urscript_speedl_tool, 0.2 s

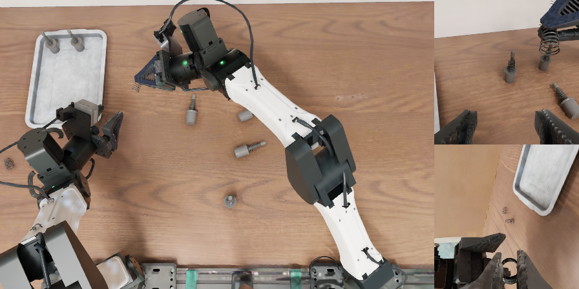R -183 708 394, -92 39 -3, 37 89 26, 13. L -260 742 325, 39 30 87, 92 -7 -39, 41. Camera 888, -2 95 32, 100 2 0

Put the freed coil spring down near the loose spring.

speedl(in_tool([0.000, 0.000, 0.000, 0.00, 0.00, 0.00]), a=5) # right
rq_move(255) # right
speedl(in_tool([0.050, 0.075, 0.046, -0.13, 0.02, 0.06]), a=5) # left
rq_move(144) # left
